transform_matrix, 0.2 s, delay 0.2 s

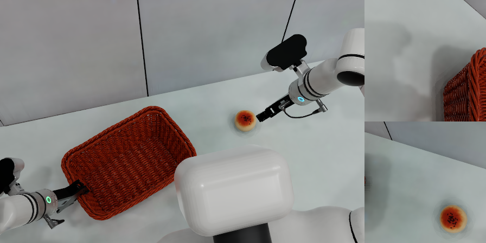R 394 -242 164, 34 15 -93, 41 -91 0, 62. L 325 239 81, 39 -39 -83, 30 -80 52, 14. Camera -82 93 1012, 50 -12 -86, -23 -97 0
right matrix: 0.846 0.411 0.341 0.394 0.382 -0.912 0.151 -0.242 0.373 0.002 -0.928 0.164; gripper: 0.062
left matrix: 0.868 0.302 0.395 0.325 0.456 -0.800 -0.390 0.239 0.198 0.518 -0.832 0.081; gripper: 0.014

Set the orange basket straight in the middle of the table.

left matrix: 0.868 0.301 0.396 0.326 0.455 -0.801 -0.388 0.239 0.200 0.517 -0.832 0.100; gripper: 0.000
